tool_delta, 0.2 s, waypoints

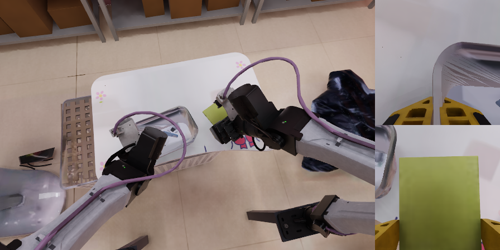R 116 612 248, -32 85 42, 79 -1 61, 74. L -151 657 196, -25 74 62, 87 -11 48, 2. Camera 714, 0 93 36, 100 0 0

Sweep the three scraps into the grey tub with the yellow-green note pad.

R481506535500495500459 L521510520492500499498
